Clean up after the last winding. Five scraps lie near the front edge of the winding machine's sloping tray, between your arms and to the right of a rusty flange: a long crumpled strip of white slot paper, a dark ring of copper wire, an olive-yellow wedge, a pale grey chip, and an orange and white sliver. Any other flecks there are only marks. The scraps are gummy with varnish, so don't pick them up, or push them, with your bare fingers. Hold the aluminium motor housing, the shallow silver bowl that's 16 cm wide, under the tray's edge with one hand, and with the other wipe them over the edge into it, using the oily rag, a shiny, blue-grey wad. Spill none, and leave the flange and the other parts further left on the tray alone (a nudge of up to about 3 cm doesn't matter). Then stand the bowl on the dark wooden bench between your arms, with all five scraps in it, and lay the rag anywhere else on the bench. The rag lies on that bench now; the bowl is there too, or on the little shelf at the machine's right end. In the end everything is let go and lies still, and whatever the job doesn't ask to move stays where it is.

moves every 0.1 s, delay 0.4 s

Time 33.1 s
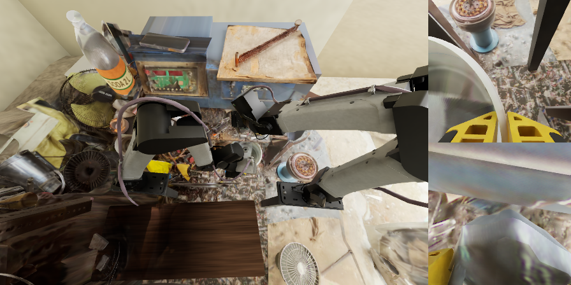C564 R527628343497573569600496508071 L530665295569572499486513402006

R513509505501505496490 L492508504499498503495
R511507504500504497490 L492508504499498503495
R507505502500502498490 L492508503499498503495
R504504500 L493508501500499503495
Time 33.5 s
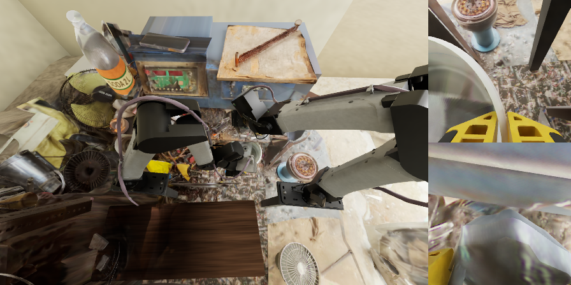C564 R528628344498572569600496507071 L530665296569572500486513402006

R502503499 L494508499
R502503498 L494508499
R502503498 L495506499
R502503498 L496503499
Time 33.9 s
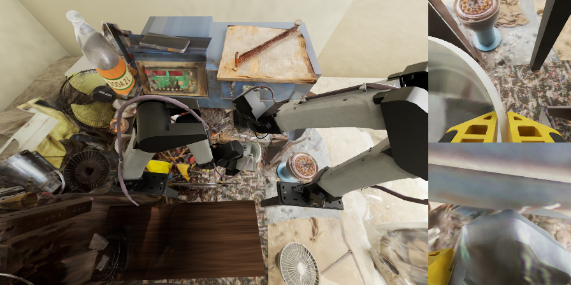C564 R530630346503571570600494503071 L530665297569572501488513402006

R501503498 L497502499
R500502498 L498502499
L498501499
L498501498
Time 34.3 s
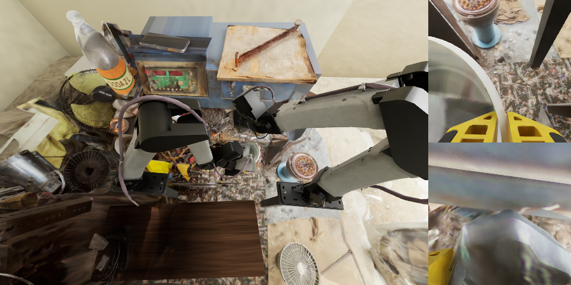C564 R531630346503571570600493503071 L529667298568573501488512402006

L498501498
L498501498
L498501499
hold
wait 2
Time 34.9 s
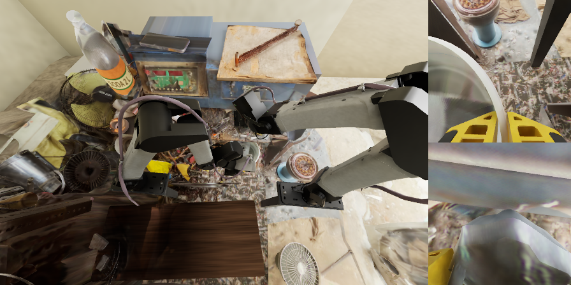C564 R531630346503572570600493503071 L529667298568574501488513402006

hold
R499512501
R499523502
R501526502
R503522502
R503513498
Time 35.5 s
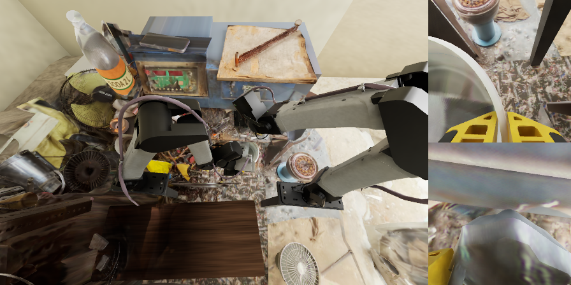C564 R531630346503571570600493503071 L528667297567574501488512402006

R503510494
R502509486497500499490
R500508480497500499490
R500508475
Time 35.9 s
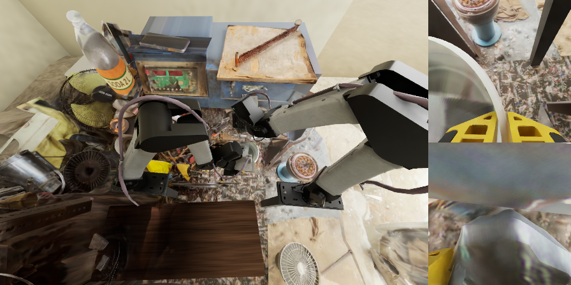C564 R530636347503570571600494502071 L528667297567574501488512402006

R499509469496500500490
R498510467495499501490
R498510468495499501490
R499509473496500501490
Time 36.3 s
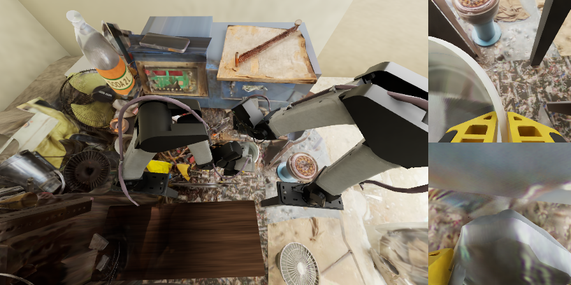C564 R531638345504571571600492502071 L528667297567574501488512402006

R500508479496500501490
R500500485496500501490
R500495488496499501490
R499490491497499501490
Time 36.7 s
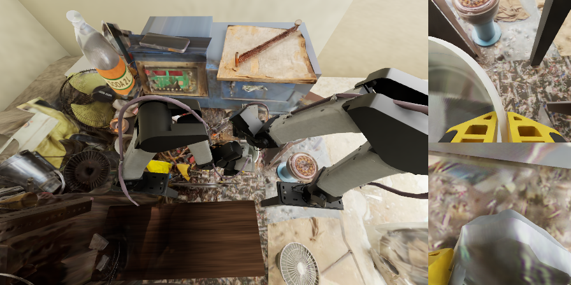C564 R530640338504571570600492502071 L528667297567574501488512402006

R497487495
R495485498
R494483501501499503490
R492481502501499503490
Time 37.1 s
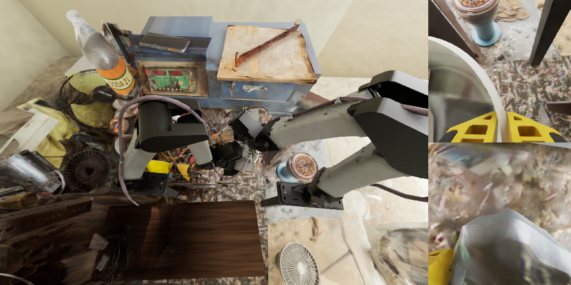C564 R531640334506573568600491502071 L528667297567574501488512402006

R491479504502500504490
R490479506503500504490
R488480507504500505490
R488481507504500505490
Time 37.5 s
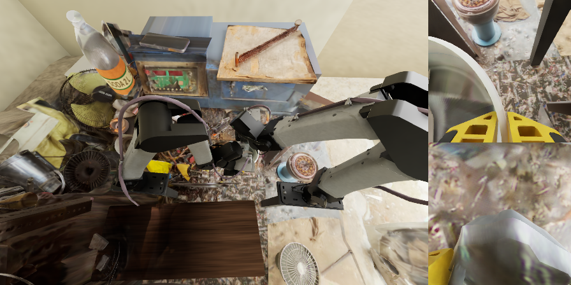C564 R533639332507575566599489502071 L528667297567574501488512402006

R489482506503500505490
R489482506503500505490
R489483506503500505490
R490486506503500505490
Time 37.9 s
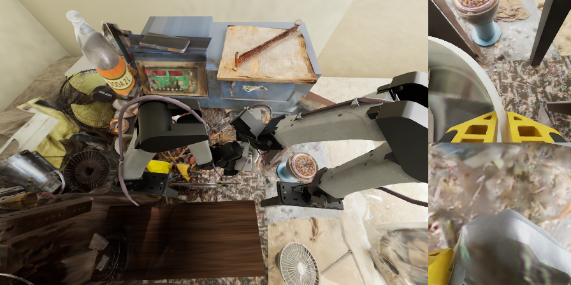C564 R533638332507576565599488503071 L528667297567574501488512402006

R494493502502500503490
R497498500
hold
hold
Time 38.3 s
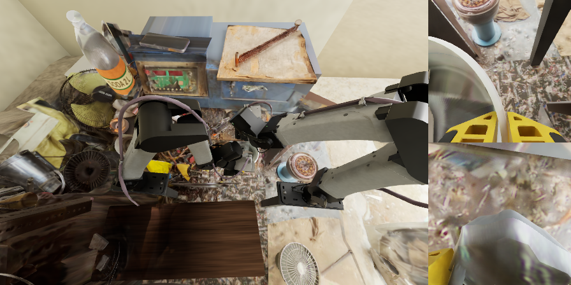C564 R532635333505574567600491502071 L528667297567574501488512402006

hold
R500496514502500500490 L507500500
R501493527503500500490 L513500499500499500495
R509496536504499499490 L521499499500498500495
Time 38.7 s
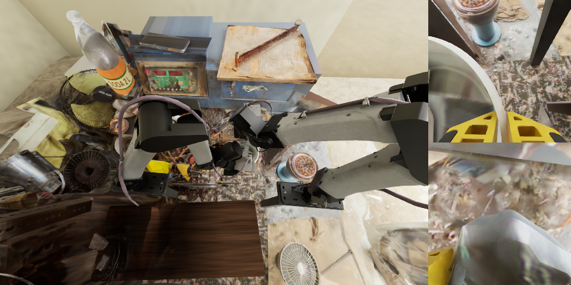C564 R531634333504574567600493502071 L528667297567574501488512402006

R521505538504499496490 L528498498500497499495
R533515524500498493490 L533496497500496499495
R540519511497496492490 L534497497499496499495
R547522498495496492490 L533497498499495500495
R549518492495496493490 L533497499500495499495
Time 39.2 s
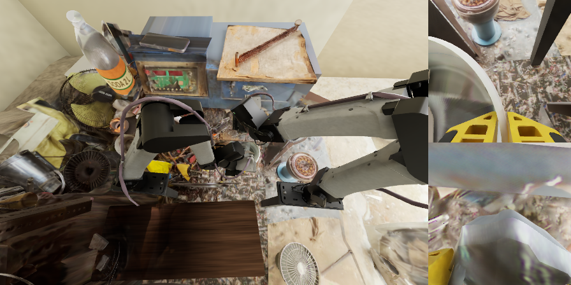C564 R530629342501569572600499500071 L531668297567575501488512401006

R544516491496495496490 L532497499500495499495
R540518491497495497490 L532497499500495499495
R530524491496495496490 L529497499500495500495
R523526493495496496490 L527496499500495500495
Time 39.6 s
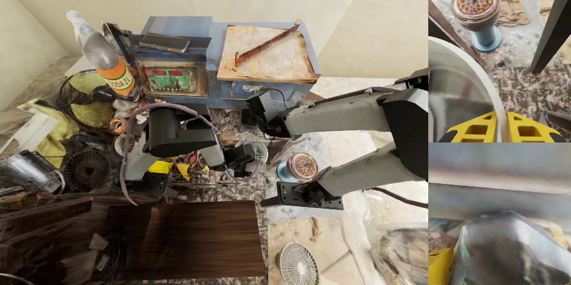C564 R541631348503568574600496500071 L540668296566575502490512401006

R513522490495496496490 L520495500500496499495
R512522487494498496490 L513495501500496498495
R511523478494499496490 L508497501500497499495
R510525470494500496490 L507497501
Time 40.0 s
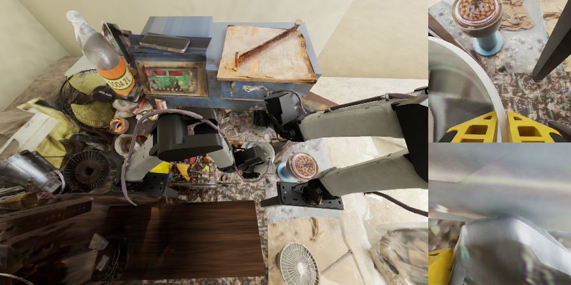C564 R551633348502566575600496501071 L548669296566575504492512401006

R510526462494500496490 L507497500
R508525459494500496490 L508496500
R507521461495501497490 L507497500
R507519463495501498490 L504498500
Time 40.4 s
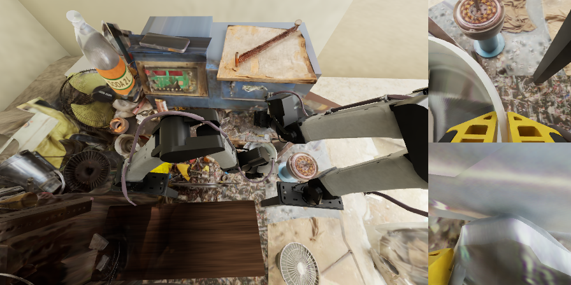C564 R552634348500566575600496503071 L550669295566575505494512401006

R509519469495502498490
R511519474495502497490
R512504481495502497490
R512488485494501496490
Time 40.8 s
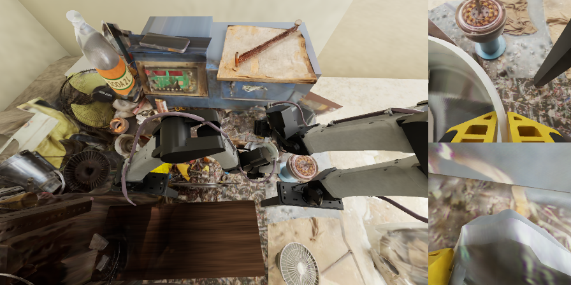C564 R551636339500566575600494505071 L552668296567574506496512401006

R508486492497501498490
R502486516 L500500501500496500495
R502492530 L499499502500492500495
R499501536498499499490 L499499504500487500495
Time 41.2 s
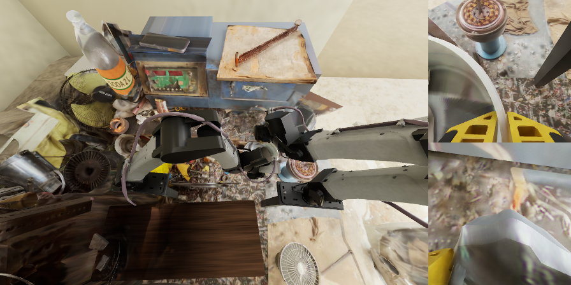C564 R553637332502569572600493504071 L552668296566575506496512401006

R493508537497497498490 L498499506500484499495
R484515527496496497490 L497499508501481499495
R480520518496496497490 L496499510501480499495
R484521510497497498490 L496499511501480499495
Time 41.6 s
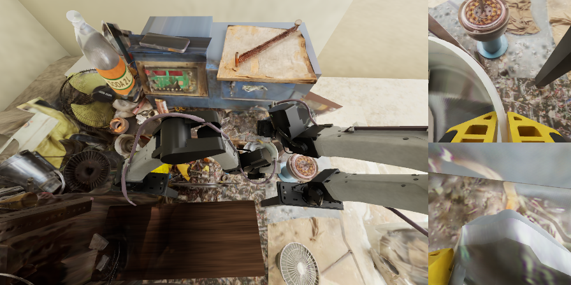C564 R553631337502568573600494502071 L552668296566575509500512401006

R488519506498497498490 L496500511501481500495
R495516499498499498490 L497499510501486499495
R498514494498499498490 L498499508501491499495
R499514485497499498490 L498499506501495499495
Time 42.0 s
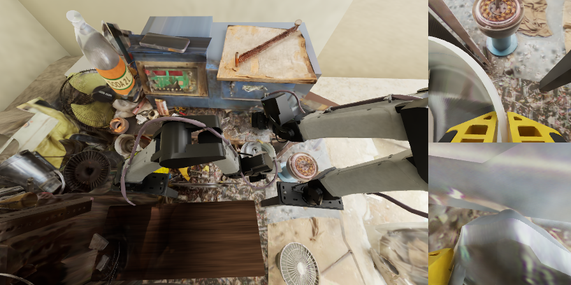C564 R548634347502569572600493504071 L551668296564574520516512402006

R501516476497500498490 L499499505501497500495
R503518468496501498490 L499500504
R506519463496501498490 L499499504
R508518464497502498490 L499500503
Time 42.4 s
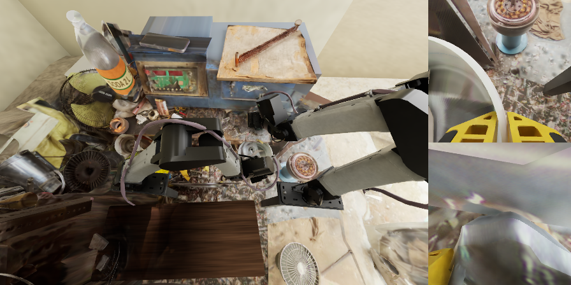C564 R545635348500569573600493506071 L551668298561574527527512405006

R510519464496502498490 L499500502
R511519470496502497490
R512517476496502497490
R513510483496502496490
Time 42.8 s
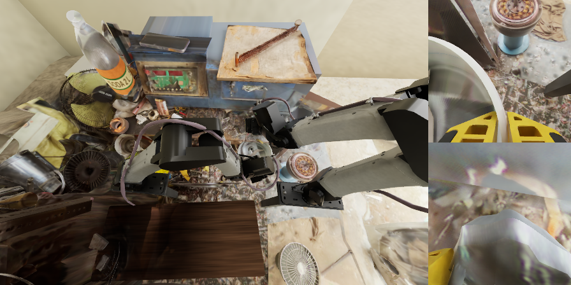C564 R542636341498568573600494508071 L551668298561574528529513405006

R513505486496502496490
R512501490496501496490
R510499493498501497490
R507497496
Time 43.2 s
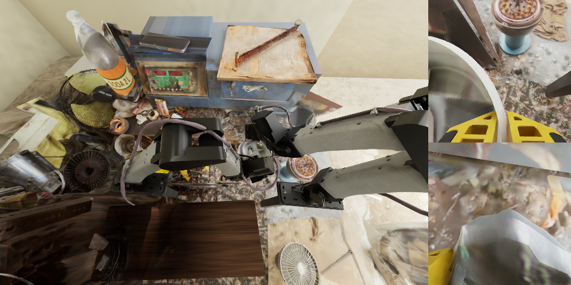C564 R542637335498568573600495507071 L551668299560574529529513405006

R506495498
R505495499
R503492501
R502494502
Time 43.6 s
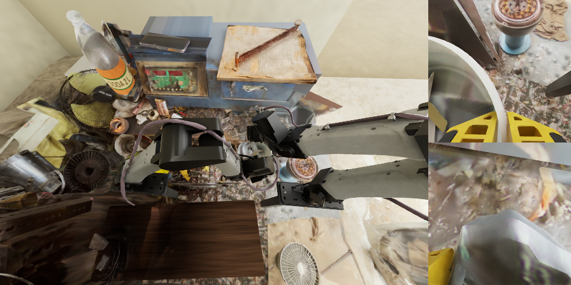C564 R544636333500570571600493507071 L551668299560574529529513405006

R502496502
R503499502
R504501501
R503501501
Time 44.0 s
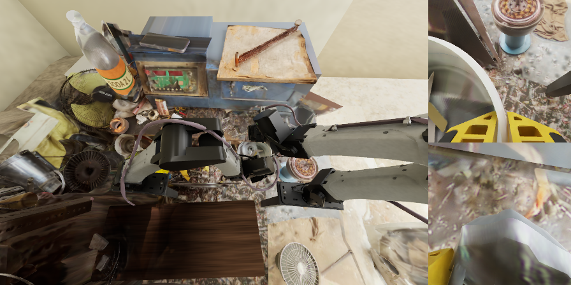C564 R544634332500570571599493507071 L551668299560574529529513405006

R503501501
R503501501
R503501501
R502501500
R502501500
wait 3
